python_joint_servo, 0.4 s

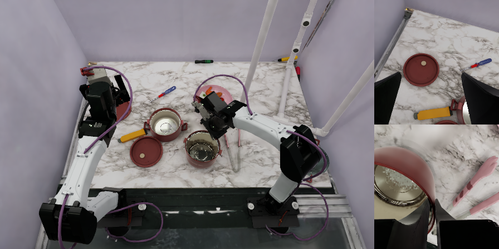R joints 39 98 74 -47 0 0, 271 -79 87, 25 20 -95, 64 -77 0, 9. L joints -7 62 57 -12 -20 -10, 362 318 287, 93 24 -27, 27 -96 9, 86. Camera -169 51 972, 49 -2 -87, -1 -100 1
right.servo_j([0.679, 1.716, 1.293, -0.815, 0.004, 0.003])
right.gripper.move(0.009)
left.servo_j([-0.128, 1.080, 0.988, -0.204, -0.354, -0.183])
left.gripper.move(0.086)

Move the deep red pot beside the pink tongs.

right.servo_j([0.679, 1.714, 1.289, -0.811, 0.002, 0.001])
right.gripper.move(0.026)
